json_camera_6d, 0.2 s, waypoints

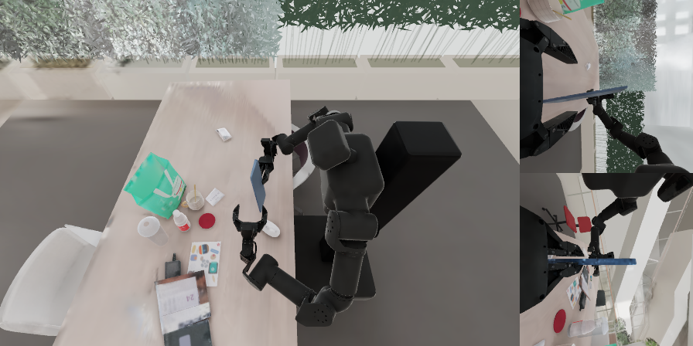R 1 41 1206, -21 72 -66, -96 -4 26, 14. L -40 139 1123, 5 -82 57, 100 4 -3, 108. Camera 1220, 0 -57 -82
{"right": {"position": [0.001, 0.041, 1.206], "rotation": [-0.157, -0.692, -0.705, -0.965, -0.045, 0.259], "gripper": 0.014}, "left": {"position": [-0.040, 0.139, 1.123], "rotation": [0.002, -0.570, -0.822, 0.999, 0.044, -0.029], "gripper": 0.108}}

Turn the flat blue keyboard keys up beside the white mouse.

{"right": {"position": [-0.022, 0.041, 1.196], "rotation": [-0.064, -0.620, -0.782, -0.991, -0.051, 0.122], "gripper": 0.000}, "left": {"position": [-0.040, 0.139, 1.123], "rotation": [-0.004, -0.578, -0.816, 0.999, 0.037, -0.032], "gripper": 0.108}}
